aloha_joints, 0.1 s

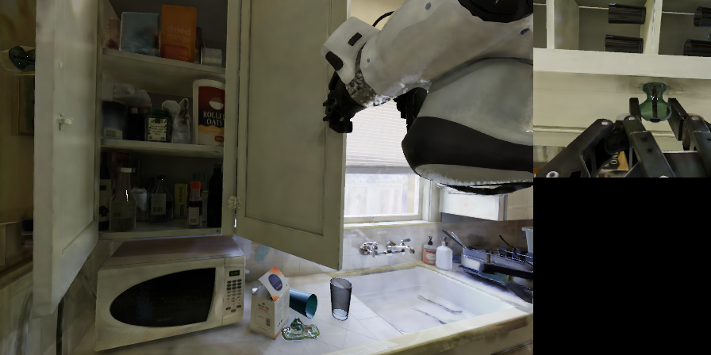R joints -23 -63 30 -136 -43 152 -26, 429 102 897, 88 -47 1, -2 -5 -100, 31. Camera 87 496 743, 84 -55 -1, -55 -84 3
[-0.398, -1.097, 0.524, -2.376, -0.744, 2.660, -0.454, 0.36]

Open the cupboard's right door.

[-0.406, -1.097, 0.614, -2.311, -0.684, 2.555, -0.399, 0.00]
